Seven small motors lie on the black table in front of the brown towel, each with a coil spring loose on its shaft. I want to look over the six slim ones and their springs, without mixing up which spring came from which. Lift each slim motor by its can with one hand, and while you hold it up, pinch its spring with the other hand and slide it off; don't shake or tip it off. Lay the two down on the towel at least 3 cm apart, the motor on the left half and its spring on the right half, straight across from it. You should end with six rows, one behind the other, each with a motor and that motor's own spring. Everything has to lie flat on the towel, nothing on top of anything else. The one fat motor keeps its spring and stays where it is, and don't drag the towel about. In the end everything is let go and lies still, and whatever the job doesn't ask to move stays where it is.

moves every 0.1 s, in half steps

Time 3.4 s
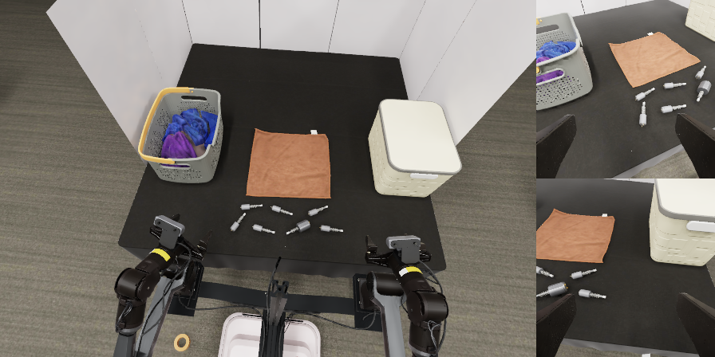C558 R586698323501554584600497501100 L445695333531546583591511460100

R498494507499494496460 L503502508494500500460
R494486513497490491460 L503504516489502500460
R487466534493474479460 L512514540475502502460
R479446554489460470464 L521520560463504504470
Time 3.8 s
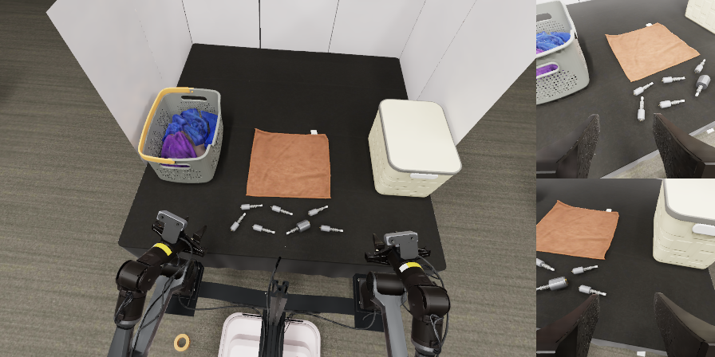C558 R585697325498558581599491509047 L446698336532554578590508458047

R467434588491446461476 L533538582454504508483
R460432609491436455491 L545552592449506511495
R450446632494430453500 L557576590449506518500
R442458645494426453500 L566592585452506519500
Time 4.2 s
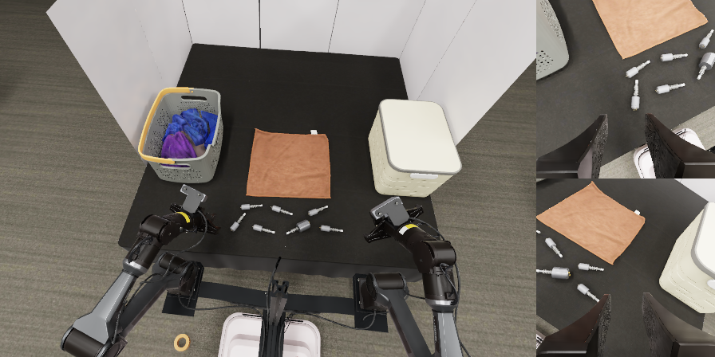C558 R580688340486566574588473540030 L452707347530576558588501453037

R436482656498426456500 L564612569457506523500
R431500660498428458500 L564622556460508525500
R427524655501430461500 L559630537465510523500
R423540652503432465500 L553634526470510523500
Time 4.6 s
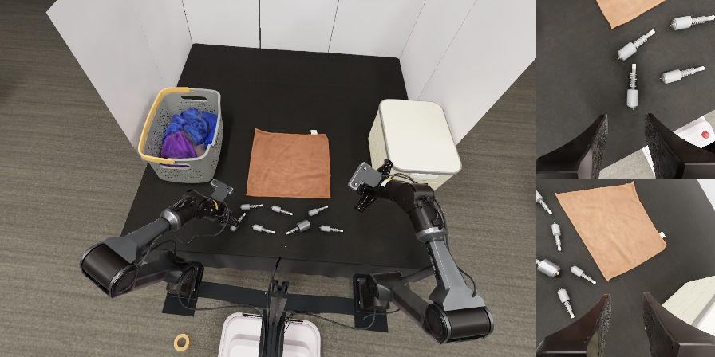C558 R568689368474576560551458575030 L462731355517594530585502448037

R422560641504436469500 L540622512477508519500
R419576634505438471500 L531606504484508514500
R421592621506442475500 L520574502492504507500
R423602614507444477500 L512554498495502504500
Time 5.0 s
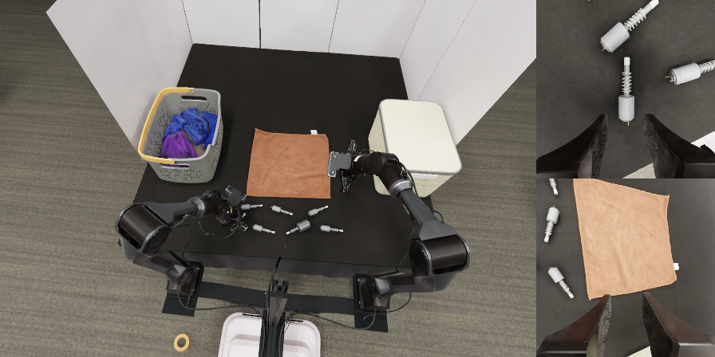C558 R555704389467581548515454588030 L466747356510597521583503444037

R426614598505450479500 L506530498
R429620588506452481500 L501516497
R443610567506462485500 L501510497
R454598552506470487500 L501508497
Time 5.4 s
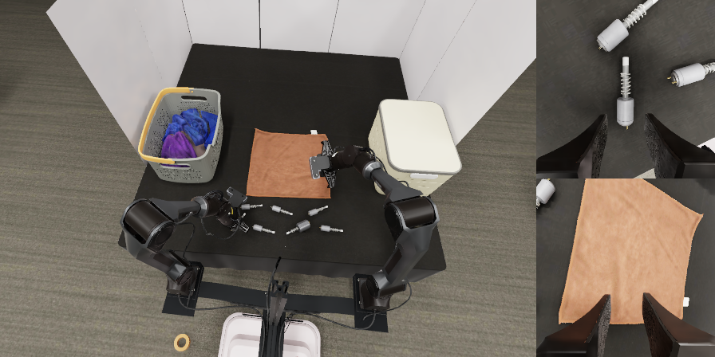C558 R544724402464585539487454588030 L467749356510597521583503444037

R471568533506482492500 L501508497
R483546523505490496500 L499508498
R491520516504496499500 L499506498
R494506513 L499504498
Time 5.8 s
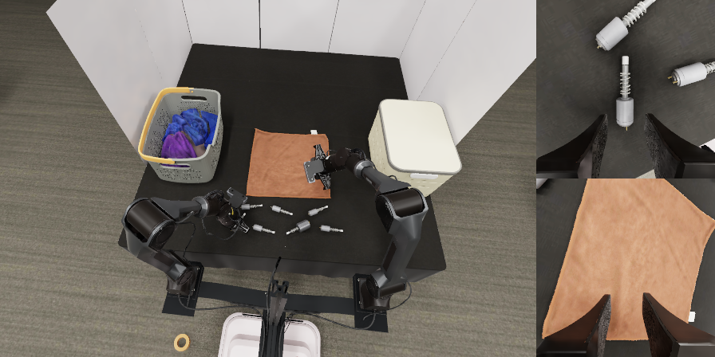C558 R542732404464586537480454587030 L467750356509597520583503444037

R495500510
R495500510
R497500510
R498500507
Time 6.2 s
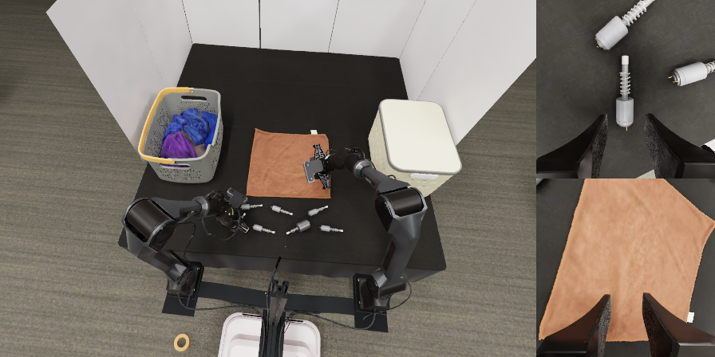C558 R541732405464585538480453586030 L467750356509598520583503444037

R499500504
R499498503
hold
hold
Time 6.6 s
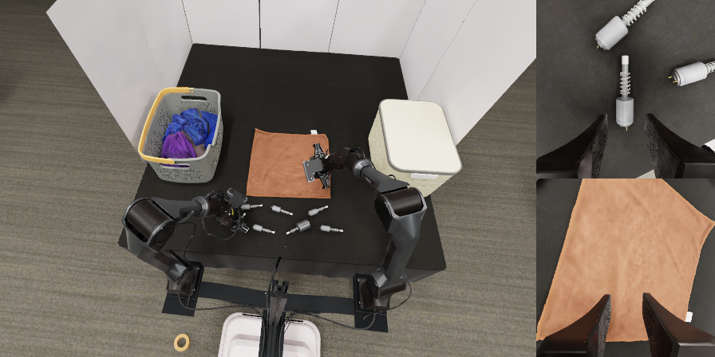C558 R541732405464585538480453586030 L467750356509598520583503444037

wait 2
L498516501
L499532503
L499542503
L499542504
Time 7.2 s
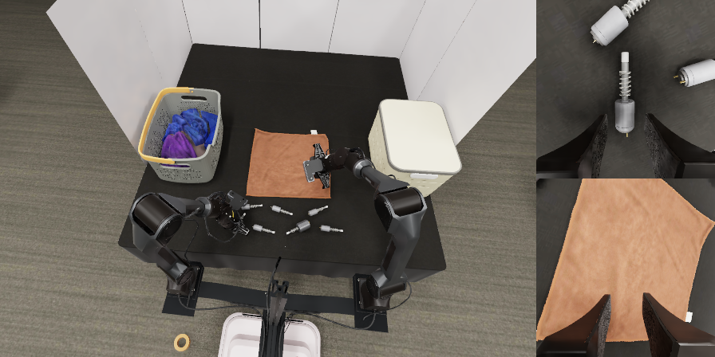C558 R541732405464585538480453586030 L466755355509598519583503444037

L499530504
L499520504
L499510504
L497506503
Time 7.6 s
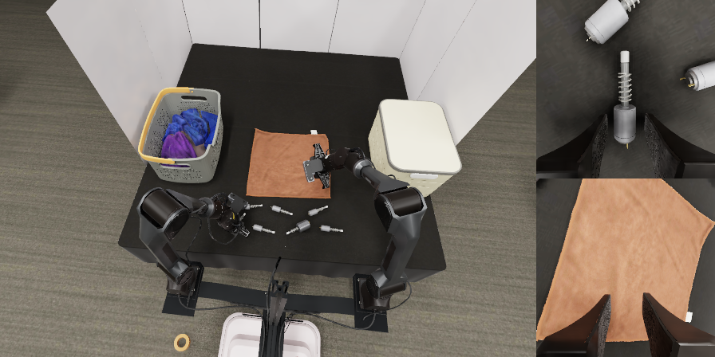C558 R541732405464585538480453586030 L467758356509598520583503444037

L497502503502498499493
L496500501502500499493
L499500503500500500491
L499500503500500500494
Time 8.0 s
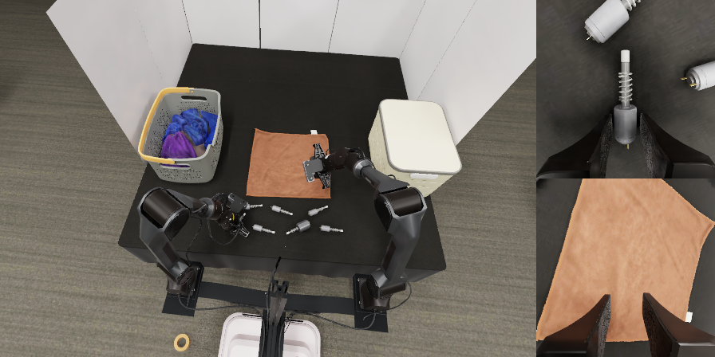C558 R541732405464585538480453586030 L466759356510597520583504444026

L499500503500500500485
L501498502500500500487
L501490502500500500492
L501480502500500500492
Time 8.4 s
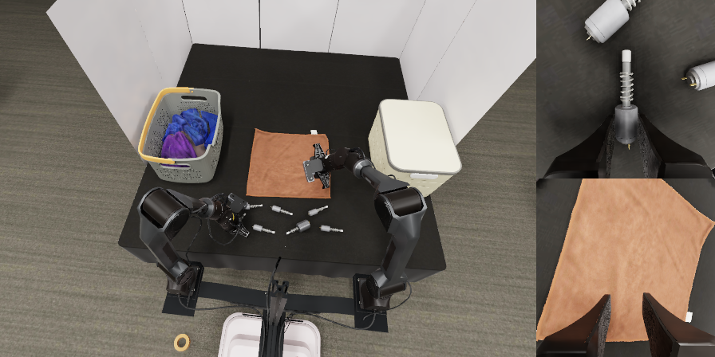C558 R541732405464585538480453586030 L466758356510597520582504444021

L504456505502504499492
L510432509503510497490
L536426536505524490490
L561430561506536485490
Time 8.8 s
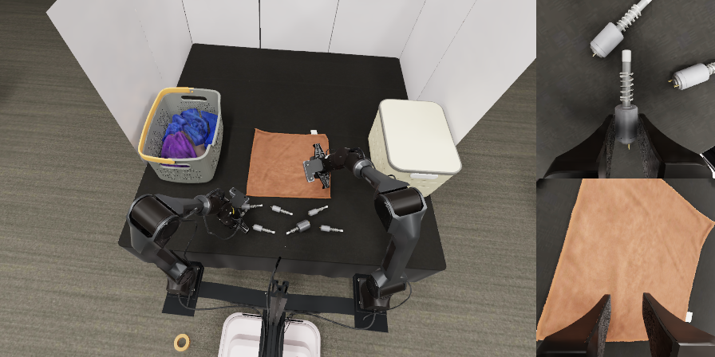C558 R541732405464585538480453586030 L469750359513597521577503437021

L586444582506546481490
L597456591508552480490
R497498497 L600472592506554481490
R494496496500498500500 L601480590506554481490
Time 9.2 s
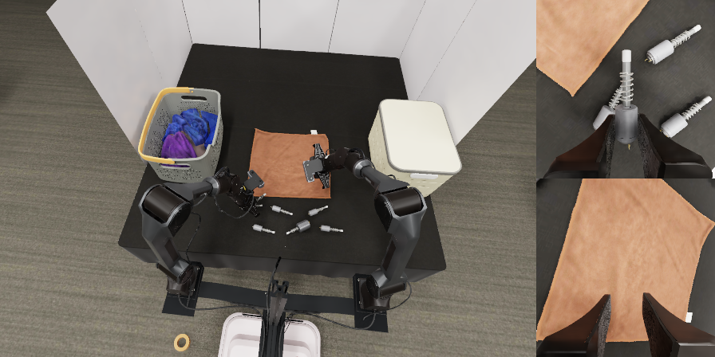C558 R541732405464585538480453586030 L485744376529594519557499418021

R485496494 L602484592505554479490
R478496493500496500500 L602484592505554479490
R473498495 L600486588505552479490
R471504495 L599486584504552480490
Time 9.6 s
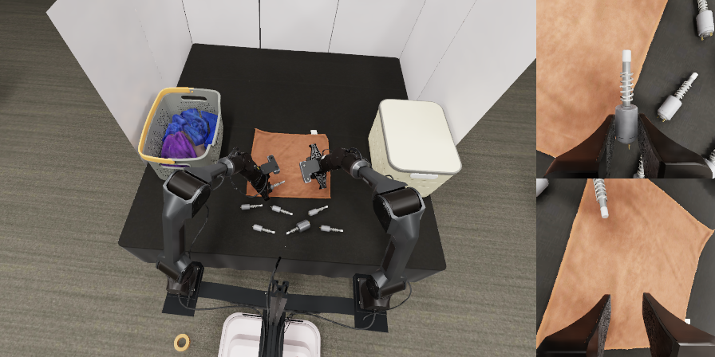C558 R537731404463585538479453585030 L502744393543589513530499405021

R476508498 L586488572502546482490
R481510500 L575488558503540484490
R488506502 L553488537502528489490
R491502505 L538488523499520492490
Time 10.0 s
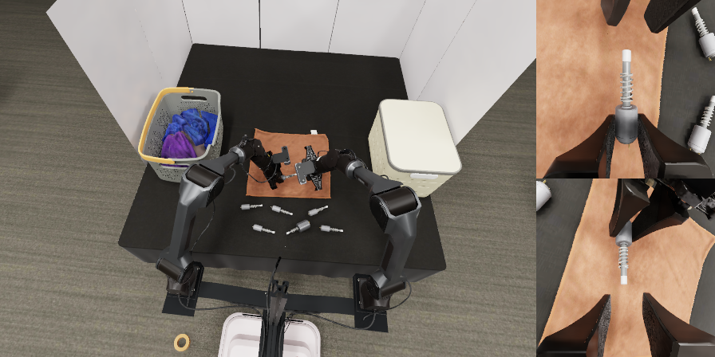C558 R534733403463585536478454586030 L513745404550586505510500401021

R498500505 L522486507498510494490
R500500506 L513486500498506494490
R502500506 L509486495
R502500506 L508486497
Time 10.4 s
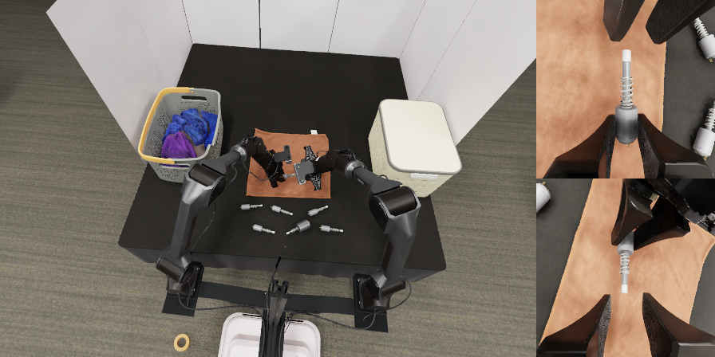C558 R533733403463585536478454586030 L515745405551586504507500400021

R502500506 L507486495
R502500506 L507486495
L508488497
L504490499
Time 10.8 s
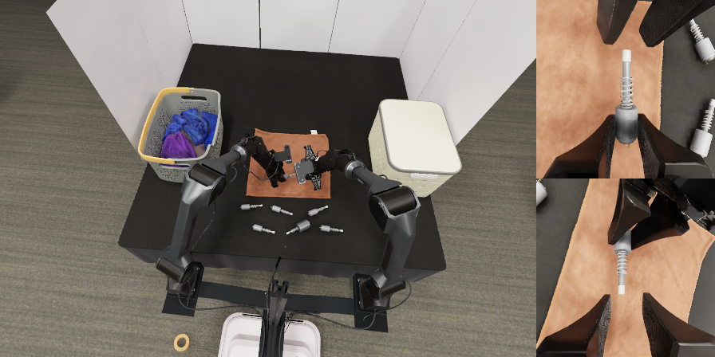C558 R533733404463585537478453586030 L515745404552585502507499400021

L503492501
L500496500
L500496500
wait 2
R485516501
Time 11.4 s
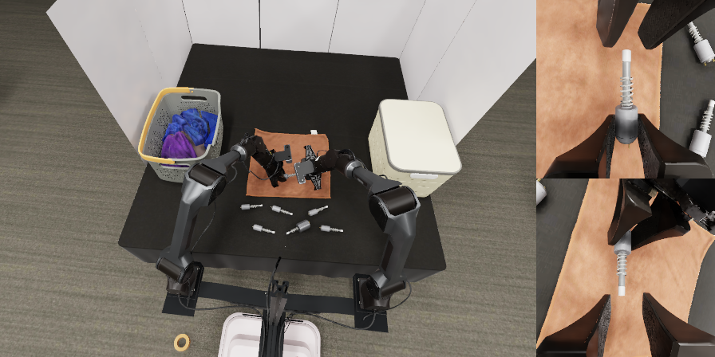C558 R533733404463585538478453586030 L515744404553585502507498400021

R469532502501502502500
R456538501
R451534498
R461522497
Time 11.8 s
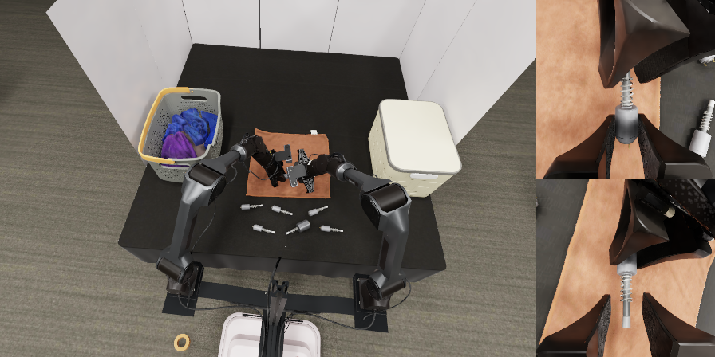C558 R527739404463585538479453586030 L515744404553585502507499400021

R472512499
R487504500502500499494
R496500501502500499494
R501498502502500499489
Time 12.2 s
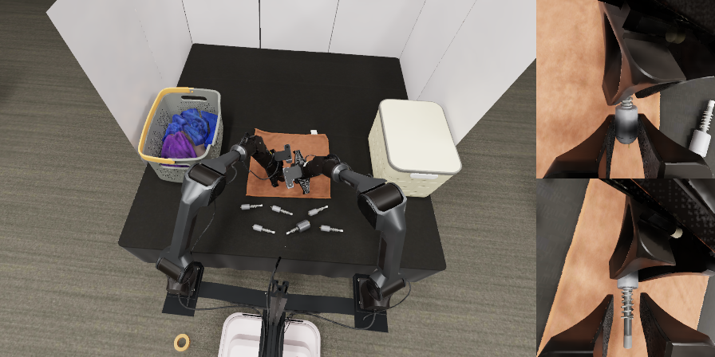C558 R524740404463585538479453586025 L516744404553585502507499400021

R502498499500500500492
R502498499500500500487
R502498499500500500490
R506498500
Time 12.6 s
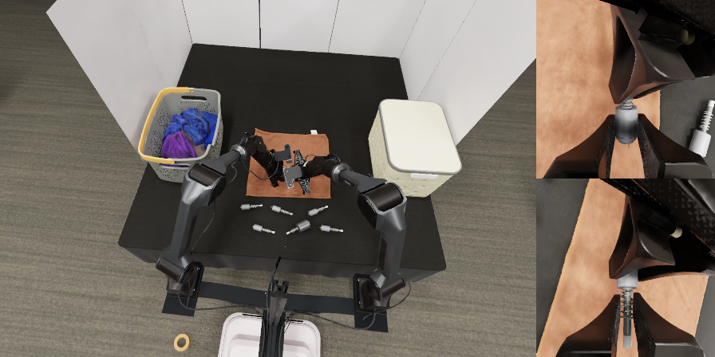C558 R524740404463585538479452585011 L516744404553585502507499400021

R511496500
R523492500
R537486502
R554482502500502500505
R562480502
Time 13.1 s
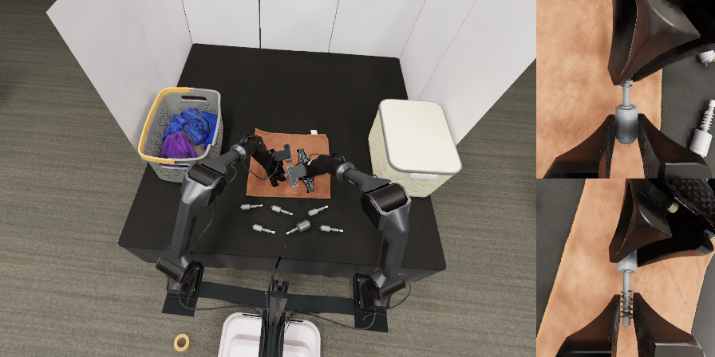C558 R529738405464584539479451585011 L515744405553585503507499400021

R565478499
R564480497
R559490524491510510500 L489502512503500503490
R551500550485520518500 L479506526509500507490
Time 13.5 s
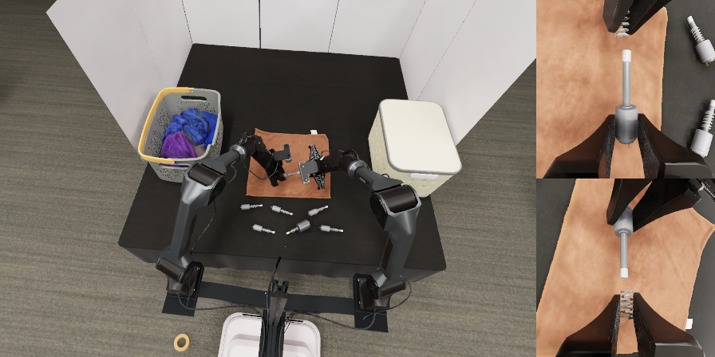C558 R539735408463584540482452586011 L515744405553585503507499400021

R538512580479532526500 L462508568520500516490
R526526599474540530500 L449510609531500523490
R518536606471544533500 L441514641540498529490
R514542607470546536500 L437524653541496532490
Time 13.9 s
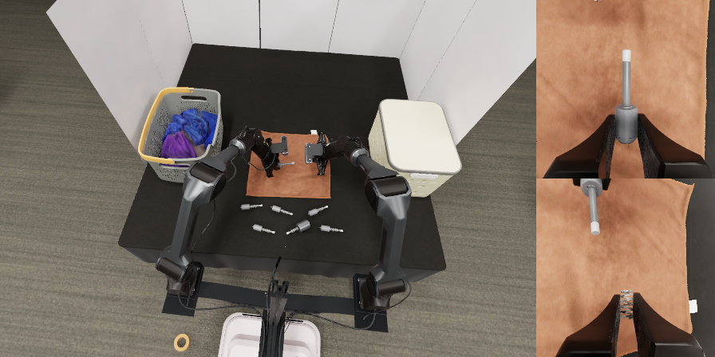C558 R544740426460582541509460591011 L508743421543588517504517401021

R512544602472544535500 L439528648541496532490
R510544596471542533500 L444528644538496531490
R507544580474536530500 L451530627534496526490
R506542566478532527500 L457532613531496523490
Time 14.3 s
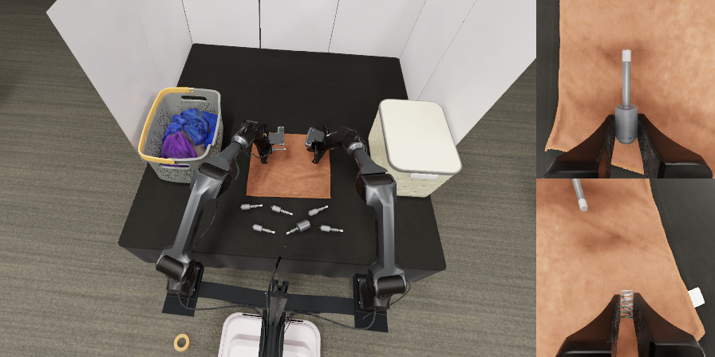C558 R546747442456580540534473590011 L502746441531589534501536407021

R505544539483522519500 L467540577522496520490
R504544518486516513500 L476546553516496516490
R501534504490508508500 L485542529510496509490
R499522498494502506500 L492534520508498504490
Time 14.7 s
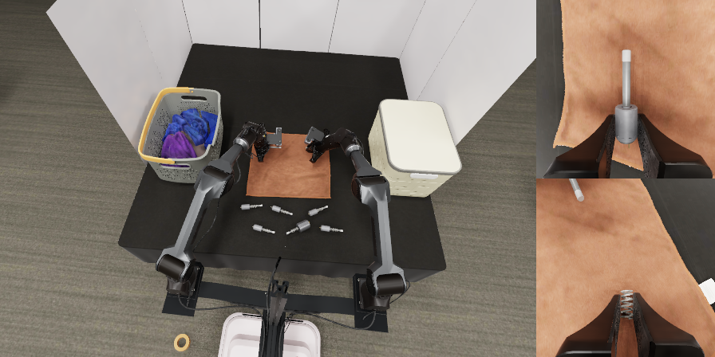C558 R546756446455580539545483588011 L497753450523588541498543410021

R501508497 L498516518506498500490
L498510513506498500490
R501496497 L498508511
R501496497 L498506511
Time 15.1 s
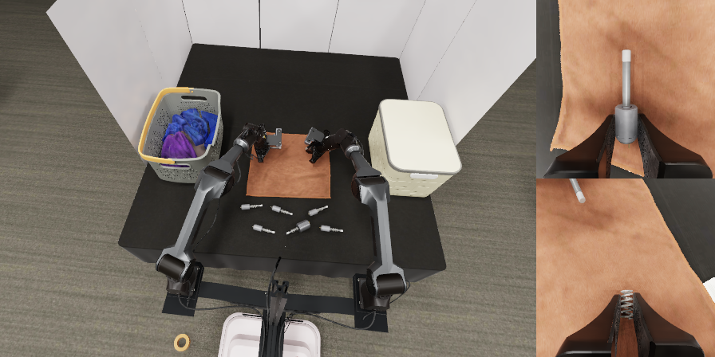C558 R546757447454580539546484587011 L497755450523588542498544410021

R501496497 L498502511
R501496497 L498504511
L499504509
L498504507
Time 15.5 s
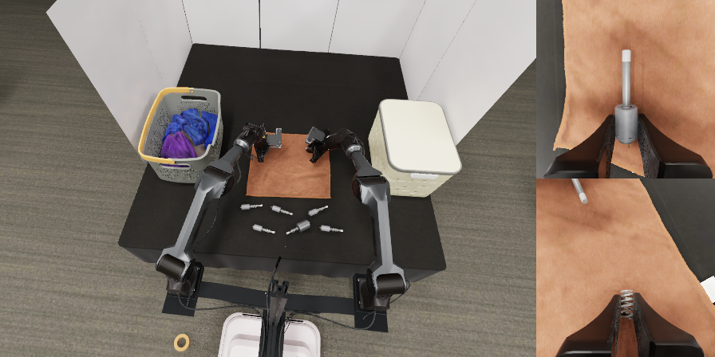C558 R546756447453580539546484587011 L496755451523587544498545411021

L499502503
hold
hold
hold
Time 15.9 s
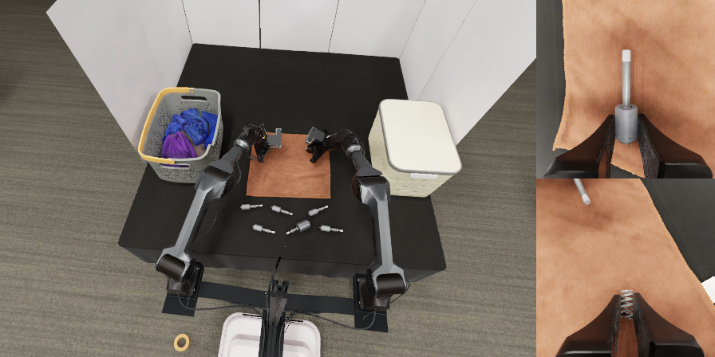C558 R546756447453580538546485588011 L496755452522587544499546411021

R500500500500500500514 L500498500500500500514
R500498500502500499510 L500498500500500500508
R499494498500500500505 L501492496
R499490496 L499486490
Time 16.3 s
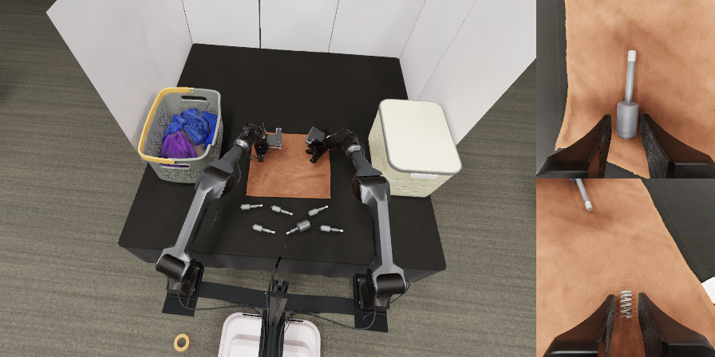C558 R546756447453580538545484588022 L496755452523587545499546411028

R497476492499498498500 L496470472496500499500
R497460491501498497500 L495454455493500498500
R495448474507490489500 L488450422486498496500
R496442459511482483500 L485452395482496491500
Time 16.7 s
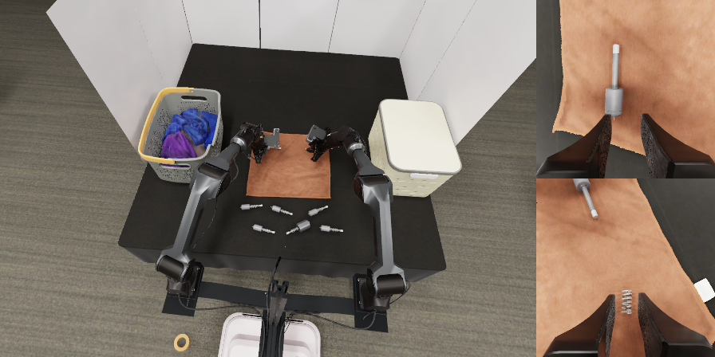C558 R547751444453580538543483589022 L493749443522589540499541409028

R494448439516474478508 L479464366477494489508
R492452429521470476508 L476472352475494488508
R493460420522468473505 L473480344473494488500
R495466417524468472500 L471484343473496488500
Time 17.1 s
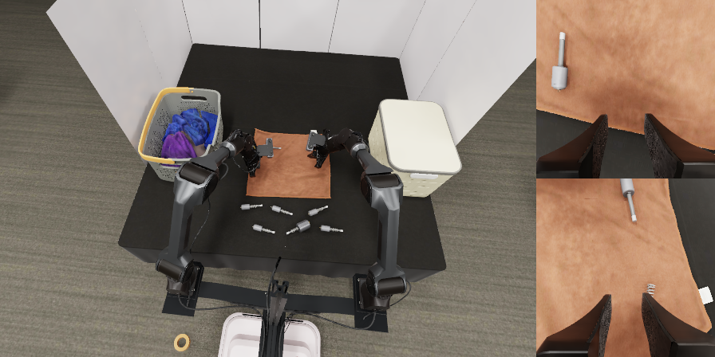C558 R545743431457582536525472593029 L488744419524593528506527404036

R496470415524468472500 L468490342473496488500
R496472415524468472500 L468494342473496488500
R498476414524468472500 L467502344473496488500
R498478414524468472500 L466508349473496490500
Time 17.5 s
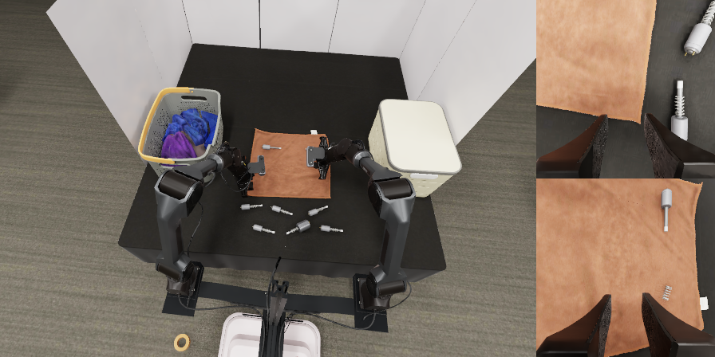C558 R544739419460584538506461592029 L483744396528595516509514401036

R500484426521472476500 L471522374478496491500
R499486437518476479500 L478532400482496491500
R500490458516482484500 L491534444489498493500
R501492472513488489500 L497532473494498496500
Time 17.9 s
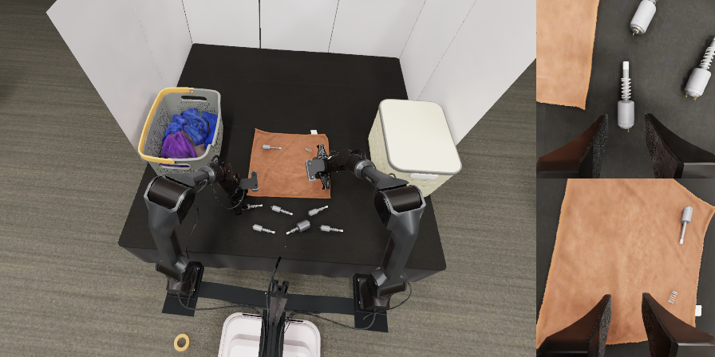C558 R544736407463584540488453588029 L478748378531595506511503401036

R502494487508494493500 L502518493
R500496494505496496500 L500514494
L499512490
L500510489
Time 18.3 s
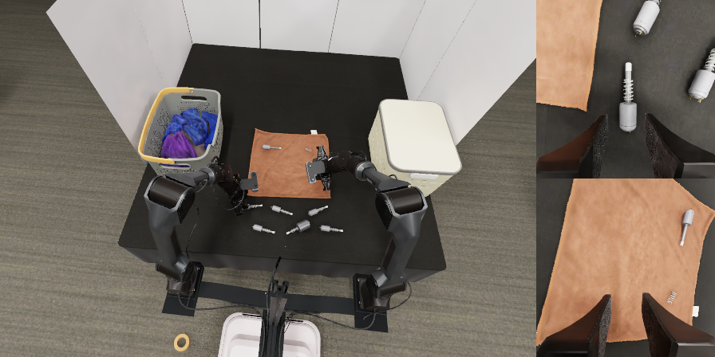C558 R544735406464584540486452587029 L478749379532594508512504401036

L500510489
L500510489
L499508490
L499504492
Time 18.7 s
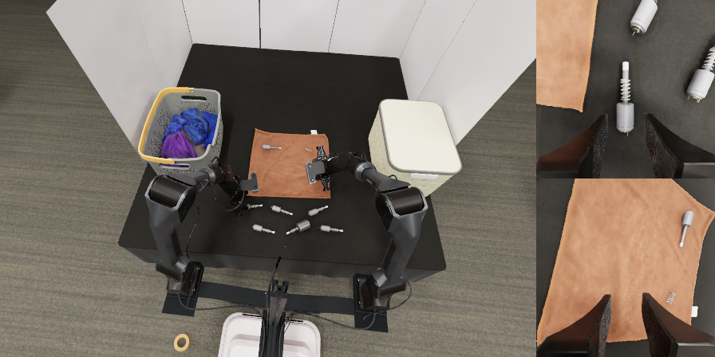C558 R544735405464584541486452586029 L478750378532594506512502401036

L501502496
hold
hold
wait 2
L499514503
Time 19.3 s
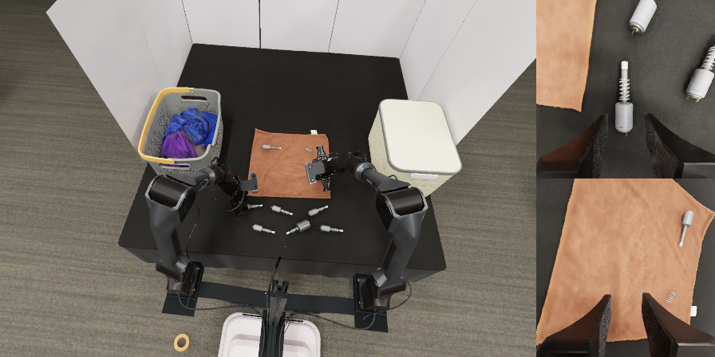C558 R544735406464584541485451586029 L478750378532594506512502401036

L498530505
L497540503
L497542503
L498532505
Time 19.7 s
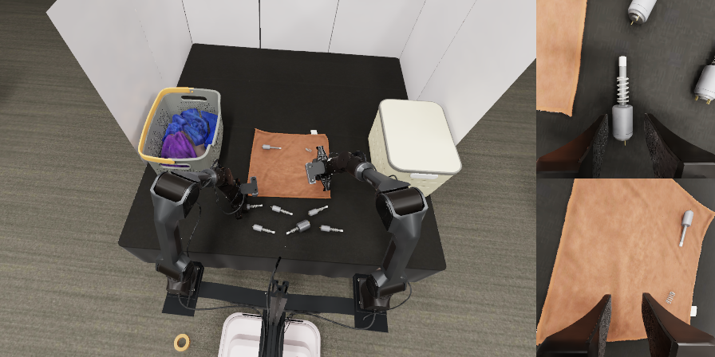C558 R544735406464584541485451586029 L478756377532594504512501401036

L499522504
L499510504
L499506503
L499502503502500499494
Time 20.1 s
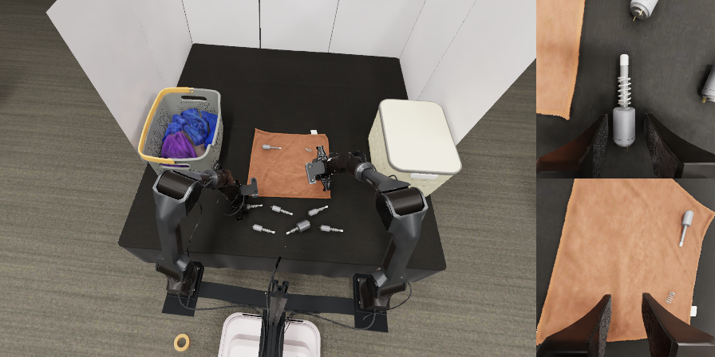C558 R544735406464584541485451586029 L478758377533594505512501401035

L499500503502500499494
L498500501503500501490
L498502501503500501493
L498500501500500500485
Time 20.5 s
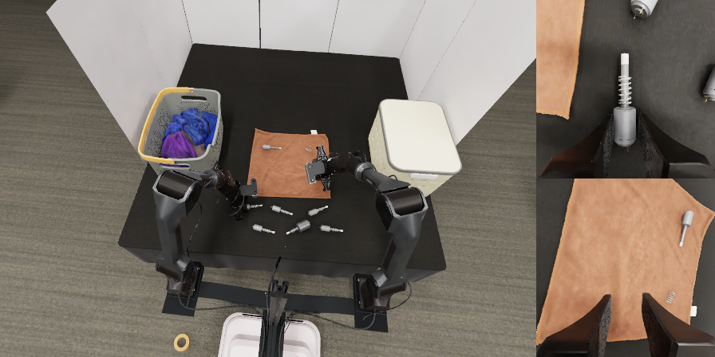C558 R544735406464584541485451586029 L478759378533594506512502401022

L499498503500500500488
L500488500500500500492
L499478503500500500492
L504452505501500497492
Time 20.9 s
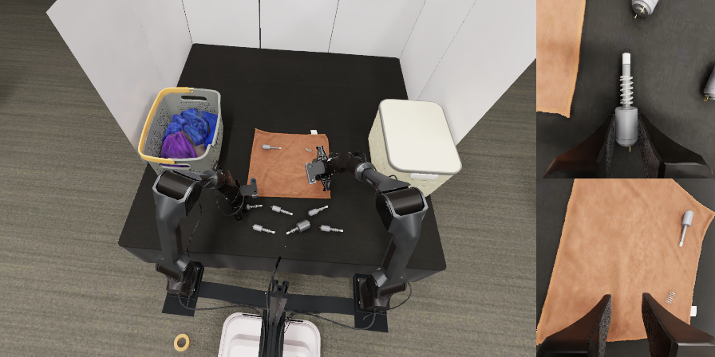C558 R544735406464584541485451586029 L477758378532594506512502401021

L509426507
R497500499 L545416531500504489490
R495500498 L576418554499504485490
R486502496500498500500 L601434571500506481490
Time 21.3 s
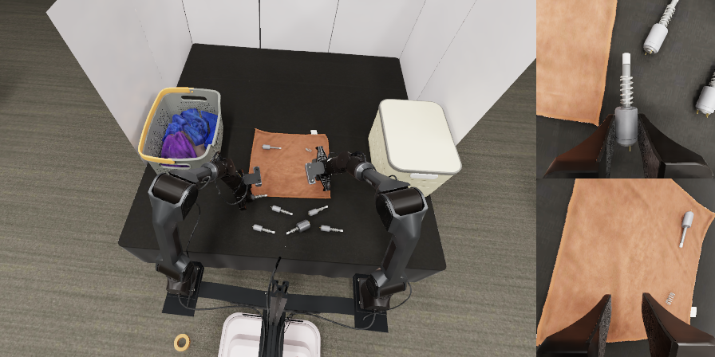C558 R543735405464584541485451586029 L485746385538592507512503401021

R477502495 L616454572497506480490
R471504495 L620474571495506480490
R470508498 L622482570493504481490
R475510500 L608486560494504483490
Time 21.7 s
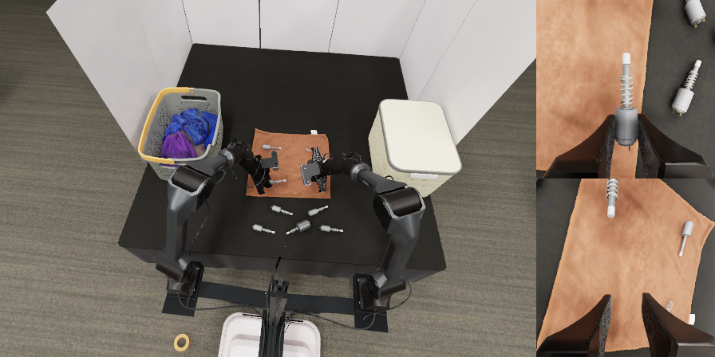C558 R539735404463583541483451585029 L503744398547588506509502400021

R477510502 L594486550495504485490
R484510503 L568488531495504487490
R489508506 L548488517497502491490
R494506506 L529490505496502495490
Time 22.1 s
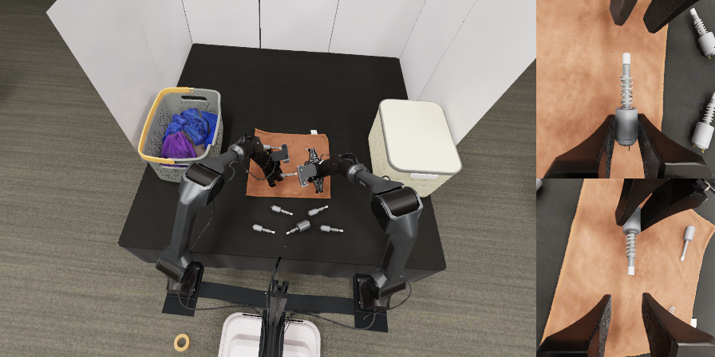C558 R536736403464584541483451586029 L512744405551586504508500400021

R496506508 L518488498
R498506507 L513488495
R498506507 L511488494
R498506507 L511488494
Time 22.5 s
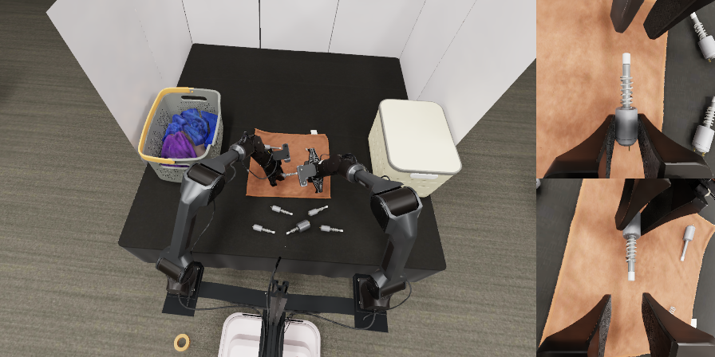C558 R536736404464584541484451586029 L514744405552586503508499400021

R498504505 L509490495
L507490495
L506494498
L504496499
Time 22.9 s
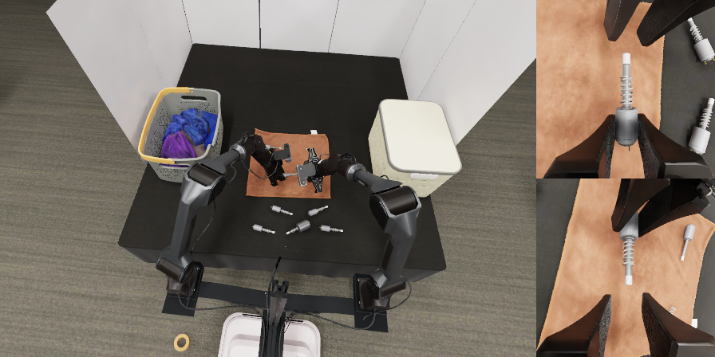C558 R536736404464584541484451586029 L515743404552585502507499400021

L503496501
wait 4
R485504501
R471506502
R454510503
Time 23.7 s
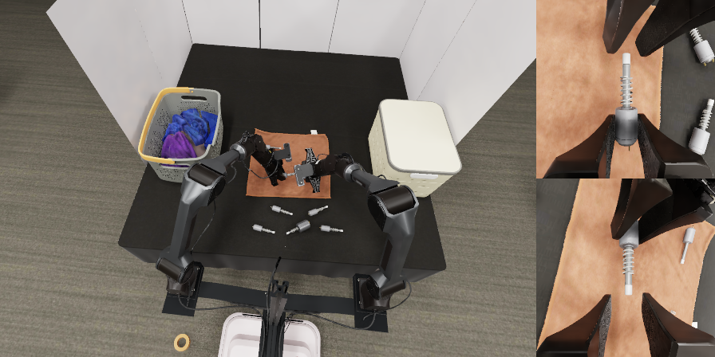C558 R533737405464584541484451586029 L515743405552585503507499400021

R448512501501502502500
R451512500
R460510499
R472506499
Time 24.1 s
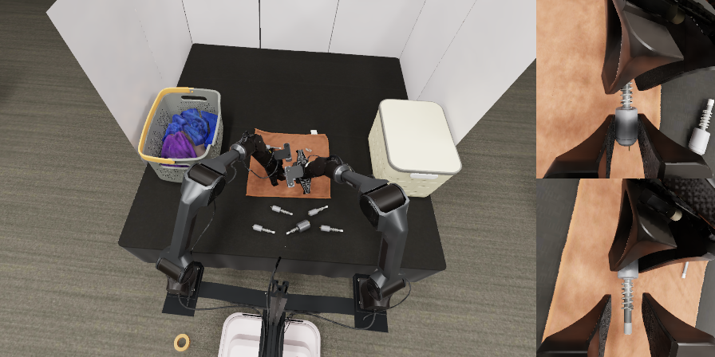C558 R525739404464584541485451586029 L515743405552585503507499400021

R481502500
R492500501501500502494
R499500503501500502495
R501500502500500500490
